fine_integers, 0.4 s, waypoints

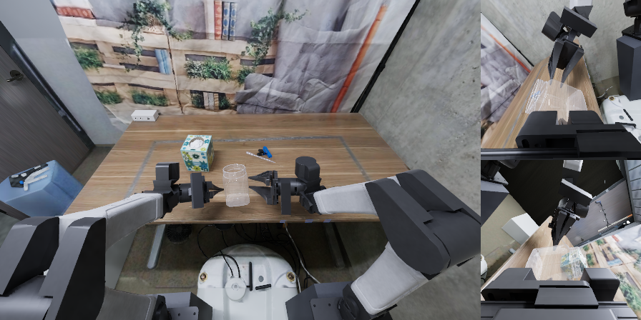R 359 -20 120, 16 98 -14, 57 3 82, 32. L 343 93 106, 27 -91 -31, -84 -7 -54, 0. Camera -16 33 627, 69 -2 -72, -5 -100 -1
35936,-1974,11993,-8120,-20278,-18453,3160,34305,9317,10606,13351,-18380,15540,0

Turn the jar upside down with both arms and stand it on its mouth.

35918,907,10241,-10189,-17802,-16136,3058,33477,11166,9611,15682,-14625,13184,0
